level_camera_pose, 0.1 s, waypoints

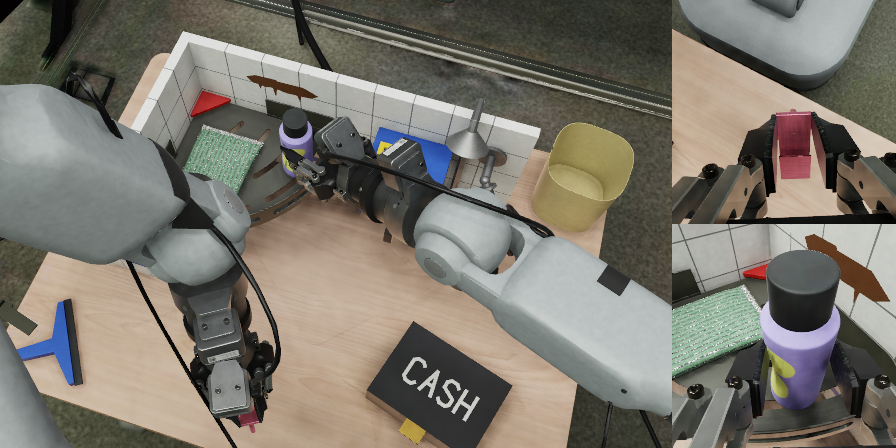R -50 794 495, -58 47 66, 75 -1 66, 41. L -104 864 155, 9 92 -38, -97 0 -23, 22. Camera 994, 0 90 43, 100 0 0
R488699374442547566575499566041 L474716289509592462403500477022

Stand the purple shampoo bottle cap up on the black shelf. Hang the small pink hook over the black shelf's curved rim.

R488699374443548566575499566060 L474716289509592461403500476000
